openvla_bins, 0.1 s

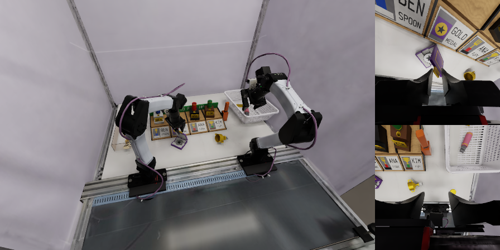R 362 -104 890, -11 24 96, 98 -14 14, 70. L -48 35 934, 0 50 86, 77 -55 32, 25. Camera 756, 0 -74 -68

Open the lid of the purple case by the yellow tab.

128 128 128 128 128 128 201 130 126 130 126 122 131 68
